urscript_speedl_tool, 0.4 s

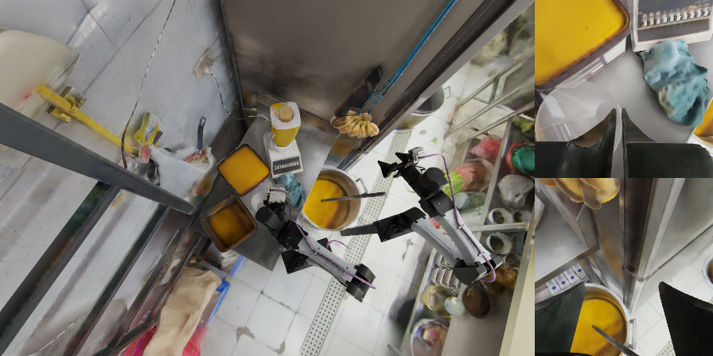R 501 943 341, -40 25 88, 91 0 41, 83. L 14 988 176, -12 55 83, 99 7 10, 6. Camera 1156, -1 96 26, 100 1 0

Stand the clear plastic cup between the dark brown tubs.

speedl(in_tool([0.000, 0.000, 0.000, 0.00, 0.00, 0.00]), a=5) # right
rq_move(9) # right
speedl(in_tool([-0.001, 0.000, 0.000, 0.00, 0.00, 0.00]), a=5) # left
rq_move(172) # left
